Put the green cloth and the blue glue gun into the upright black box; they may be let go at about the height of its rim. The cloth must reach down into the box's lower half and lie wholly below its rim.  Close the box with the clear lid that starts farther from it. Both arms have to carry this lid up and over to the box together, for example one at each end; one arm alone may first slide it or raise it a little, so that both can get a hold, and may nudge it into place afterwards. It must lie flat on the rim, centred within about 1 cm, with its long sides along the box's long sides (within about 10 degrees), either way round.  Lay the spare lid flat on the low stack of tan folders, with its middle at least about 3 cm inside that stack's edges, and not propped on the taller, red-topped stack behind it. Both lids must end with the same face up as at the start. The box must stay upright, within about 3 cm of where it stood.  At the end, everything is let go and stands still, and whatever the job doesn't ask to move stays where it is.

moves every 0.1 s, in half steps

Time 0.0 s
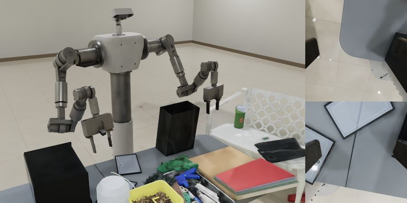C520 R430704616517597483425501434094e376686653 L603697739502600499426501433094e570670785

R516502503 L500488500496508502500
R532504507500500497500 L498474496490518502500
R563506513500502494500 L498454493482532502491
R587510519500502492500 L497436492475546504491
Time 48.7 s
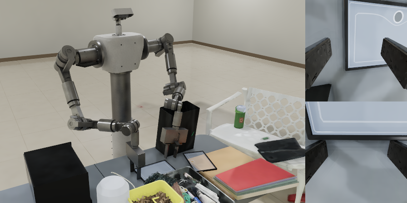C520 R473754631499600501548501412078e400683654 L525740655483597481416476451061e545655747

R498500490 L490540493499506499500
R493500481 L491552495
R506500484 L494542497
R522500490 L496530499500502500500
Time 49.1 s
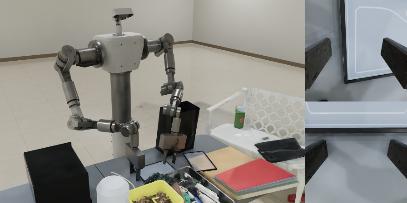C520 R473755627499600500547501412078e401682653 L523750655483597482415476453061e541654745

R524500500 L499518499
R523498510 L499508499
R516500509 L500504500499500501490e499506504
R510500504 L499504501500500500490e499506504
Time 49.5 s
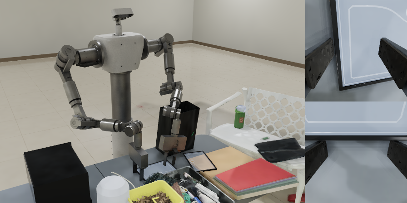C520 R477754628499600500548501412078e404680653 L523751654483597481415476454054e540653745

R507500504 L497504500500500500488
R507500504 L497502497500500500490
R506494503 L497494497500500500495
R504486504 L496486496
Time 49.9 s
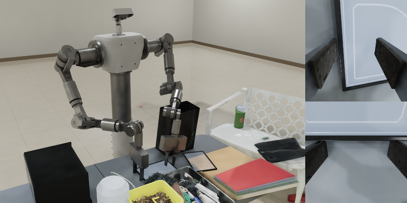C520 R477754628498600500547501412078e405680653 L524751655484597482414478454045e540653745

R503472503 L497472497
R503460503 L497458497
R503454503 L497454497
R504452501 L496452499
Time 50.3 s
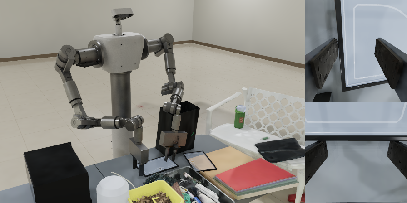C520 R477746628498600500547501412078e406679651 L524743655484597482414478454045e542654746

R506464503 L497462497
R503476503 L497476497
R503488503 L496486499
R504496501 L496496499
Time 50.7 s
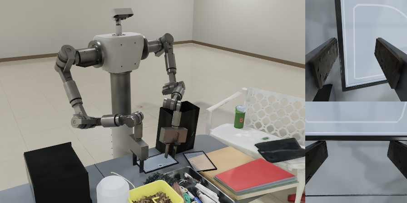C520 R477741628498600500547501412078e406678650 L524738655484597482414477454045e544654747

R503498503 L496498496
R503498503 L497498497
R503500503 L496498499
R503500503 L494498497
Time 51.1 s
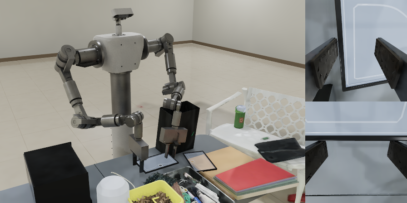C520 R477741628498600500547501412078e407678650 L524738655484597482414478454045e544654747

R503500503 L497498497
R503500503 L497498497
R504500504 L494498497
R504498501 L494498497
R503498503 L497498497
R503500503 L497498497
R503500503 L496498499
R503500503 L494498497
R503500503 L496498496
R503500503 L497500497
R504498501 L496498499
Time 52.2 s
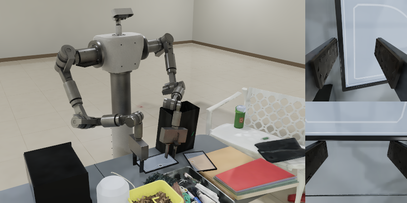C520 R477741628498600500547501412078e407678650 L524738655484597482414478454045e544654746

R504498501 L494498497
R504500504 L496498496
R503500503 L497498497
L496498499
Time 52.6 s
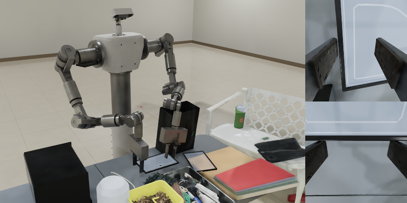C520 R477741628498600500547501412078e407678650 L524738655484597482414478454045e544654746

R504500504 L494498497
R503500503 L496498496
R503498503 L497498497
R503498503 L496498499
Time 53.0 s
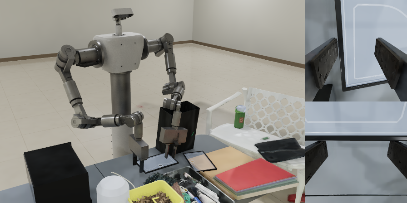C520 R477741628498600500547501412078e407678650 L524738655484597482414478454045e544654746

R503500503 L494498497
R503500503 L497498497
R503500503 L497498497
R501482501 L494482497
R501466501 L493464496
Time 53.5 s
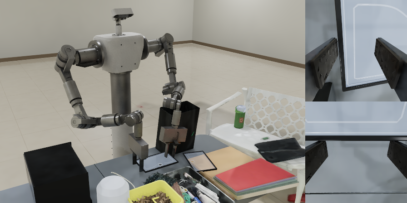C520 R477739628498600500547501412078e407678649 L524736655484597482414478454045e545653746

R501434499 L491434495
R499406499503500497500 L491406495
R500398500 L491396498500498503500
R501398501501500496500 L493396499503498503500
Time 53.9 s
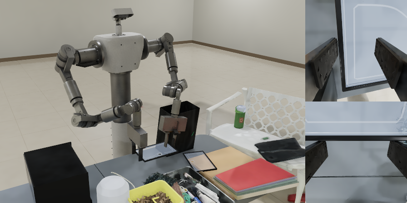C520 R476720628499600501548502412078e410673645 L523717655484597483415478453045e548649744

R503394505503498494500 L495392503504500504500
R505390510504498493500 L493388507504500504500
R508394518502498491500 L495394517506500505500
R510402525504496493500 L500400524506500505500e536448487
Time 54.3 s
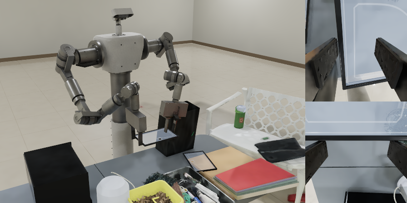C520 R476697631503600504549502413078e417667641 L523694658481597488416477451045e551640740

R515412535505498491500 L505408534507500507500e544450493
R519416541507498490500 L508412539509500505500
R521428551507498490500 L510426549509500505500
R523436561507498490500 L513434557509502508500
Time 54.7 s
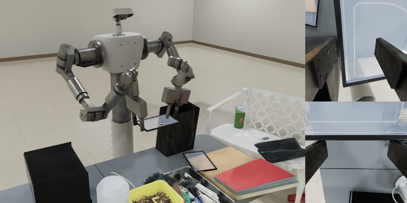C520 R479680640509599508550502414078e425661642 L526677668478597495417478449045e559632740

R528448571508498491500 L518448567512502508500e553476518
R531456576508500491500e538486529 L521456572510502507500e558480525
R536468586508500491500e536492535 L528466579510504507500
R540476590508500491500 L533476583510504507500
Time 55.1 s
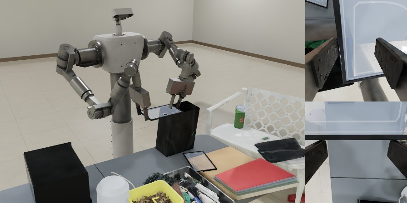C520 R485672657515598514550505414078e433659650 L532668685473596504417479448045e570631746

R546484592508500491500 L537486587510502507500
R551492596507498493500 L542494591510502507500
R559502599507500493500 L551502594507502507500
R565508598507500493500e521500546 L556508593506502505500
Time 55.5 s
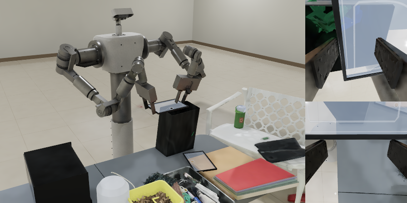C520 R496671677520596518551506414078e440659663 L543667706470595511417480448045e580636757

R566510588505500494500e519496530 L557514583506502505500
R565512577 L556516572504502504500
R568514568 L560516562
R570516563503500497500 L564516557503502503500
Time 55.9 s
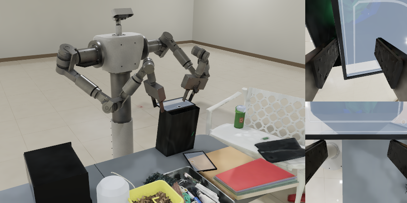C520 R510675693521596520551507414078e445657670 L556671721468594514417480448045e589640770

R555510544e515486511 L546512539
R535504526e509486492 L527508521
R519500512 L510504507
R507498504
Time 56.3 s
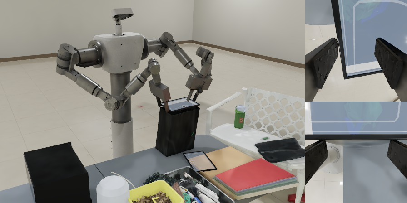C520 R516676697521596521551507414078e447655671 L562672726468593515417480448045e593641776

R504498501 L496498499
R506498503 L496498499
R504498504 L497500497
R503498503 L497500497
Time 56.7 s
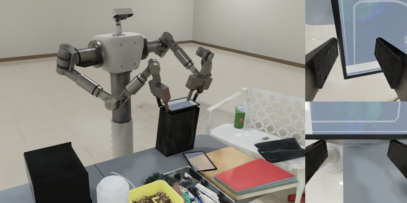C520 R516676698521596521551507414078e447655671 L562672726468593515417480448045e593641776

R504498501 L494500497
R504498501 L494500497
R503498503 L497498497
R503498503 L497498497
R504498501 L496500496
R504498501 L496500496
R504498501 L496498499
R504506501 L497508495
R504516498 L497516492
R504520498 L495520493
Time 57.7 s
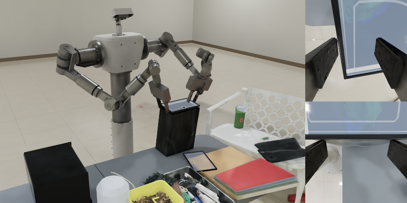C520 R516678697522595520551507414078e446656671 L562674725468593515417480447045e592642776

R503520500 L495522493
R504514501e491506484 L496514496
R504508501e493502481 L496508499
R497502497 L497502497499502501513
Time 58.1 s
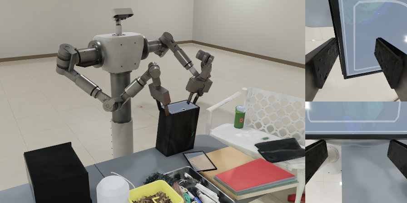C520 R516681697522595521551507414078e444658669 L562677725468593515417480448049e592643777

R491498495 L497498497499502501513
R487498491 L500496500499500501523
R482500490 L504494501500500500519
R488502495 L503496503
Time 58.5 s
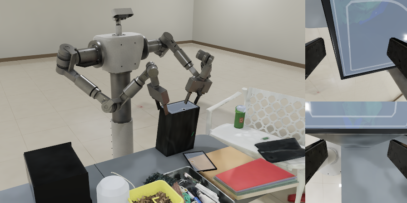C520 R515680696524595521551506414078e443659667 L561676724467593515417478449077e592643777

Re495500488
Re498498487
hold
hold
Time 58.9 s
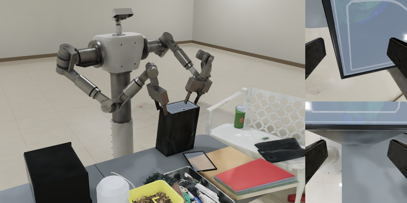C520 R514681696523595521551507414078e442659666 L561676724467593515417478449077e592643777

hold
R490494493500502500505 L504488501
R479488487500502500505 L507474504
R462478477500500500506 L526456507500500500509
R449470467500500500505 L543444512500500500509
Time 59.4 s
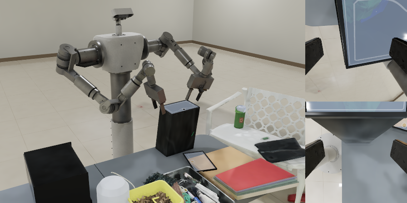C520 R508677692524595521551506414086e441659663 L565669726467593515417478449084e594639777

R446468465500500500507 L560454511499500499508
R444468466500500500506 L570468509499500499506
R459476474e487494464 L554480505
R475484483e490494467 L534488504
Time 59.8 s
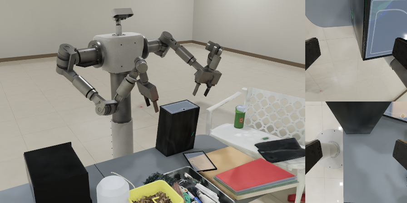C520 R498671686524595521551507414092e438659657 L577663727467593514417478449091e599631779

R487494491 L517494502e513482512
R497500497 L504498501e509490508
hold
hold
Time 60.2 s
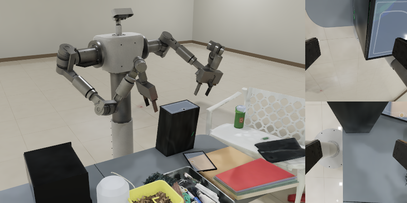C520 R497670685524595521551506414092e438659656 L579662728467593514417479449091e601630780

hold
hold
hold
hold
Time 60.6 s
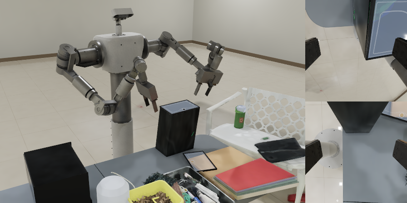C520 R497670685524595521551506414092e438659656 L579662728467593514417479449091e601630780

hold
hold
hold
hold
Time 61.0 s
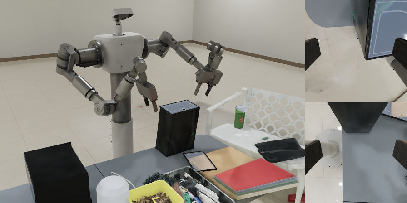C520 R497670685524595521551506414092e438659656 L579662728467593514417479449091e601630780

hold
hold
hold
hold
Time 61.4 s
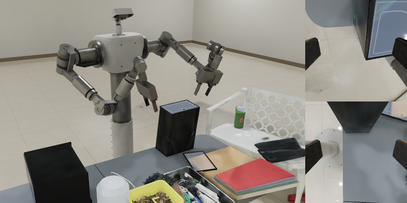C520 R497670685524595521551506414092e438659656 L579662728467593514417479449091e601630780

done
